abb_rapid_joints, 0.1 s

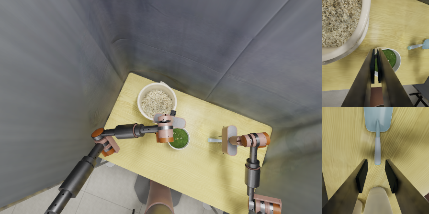R joints 149 -89 -117 -62 26 115 101, 528 -191 114, 0 1 -100, -96 -26 0, 31. L joints -140 -90 146 -90 -42 104 -73, 520 108 204, 10 -15 -98, 11 -98 16, 3. Camera 420 141 1117, 17 6 -98, 34 -94 0
T_ROB_R: MoveAbsJ [149.3,-89.0,-117.0,-61.9,26.5,115.2,100.7], vmax, fine, tool0;
T_ROB_R: g_MoveTo 30.7;
T_ROB_L: MoveAbsJ [-139.6,-89.8,146.4,-90.0,-42.4,104.4,-72.6], vmax, fine, tool0;
T_ROB_L: g_MoveTo 3.5;

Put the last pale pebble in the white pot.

T_ROB_R: g_MoveTo 30.2;
T_ROB_L: MoveAbsJ [-134.9,-93.9,153.0,-91.2,-35.5,103.3,-79.9], vmax, fine, tool0;
T_ROB_L: g_MoveTo 0.7;
